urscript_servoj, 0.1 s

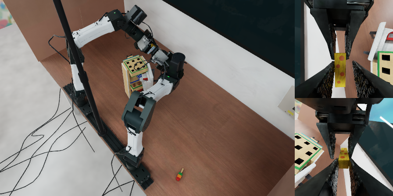R joints 17 98 74 21 -59 -44, 404 28 352, 24 97 -3, 73 -16 67, 21. L joints -17 100 114 -63 24 86, 402 58 350, 46 -56 -69, -75 17 -64, 42. Camera -168 -549 1070, 38 44 -81, 76 -65 0
servoj([0.2981, 1.7099, 1.2980, 0.3612, -1.0330, -0.7704]) # right
rq_move(195) # right
servoj([-0.2896, 1.7525, 1.9824, -1.0928, 0.4152, 1.5069]) # left
rq_move(138) # left

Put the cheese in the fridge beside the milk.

servoj([0.2805, 1.6680, 1.2508, 0.3661, -1.0533, -0.7549]) # right
rq_move(255) # right
servoj([-0.2818, 1.7382, 2.0021, -1.1046, 0.4189, 1.5115]) # left
rq_move(137) # left
